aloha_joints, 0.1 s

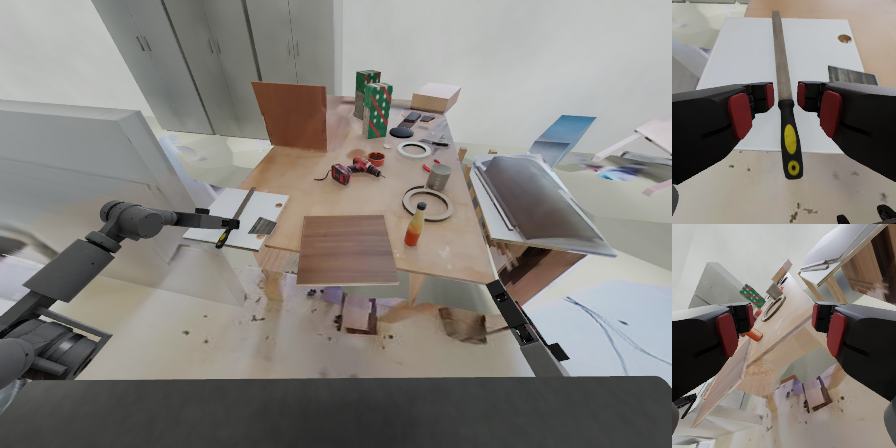R joints 44 -97 90 99 2 26 -141, 466 -499 90, 98 -8 -18, -18 -69 -70, 106. L joints -121 -65 118 -79 -28 56 -12, 840 468 43, 66 -13 -74, -20 -98 -1, 48. Torso joints 573. Base. Head 0 46. Camera 138 2 737, 71 0 -71, 0 -100 -1
[-2.116, -1.133, 2.052, -1.379, -0.484, 0.980, -0.212, 0.46, 0.775, -1.686, 1.566, 1.736, 0.027, 0.462, -2.465, 1.00, 0.573, 0.000, 0.000, 0.000, 0.000, 0.798]

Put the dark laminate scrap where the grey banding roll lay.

[-2.109, -1.131, 2.051, -1.390, -0.484, 0.980, -0.211, 0.75, 0.775, -1.686, 1.566, 1.736, 0.027, 0.462, -2.465, 1.00, 0.573, 0.000, 0.000, 0.000, 0.000, 0.796]
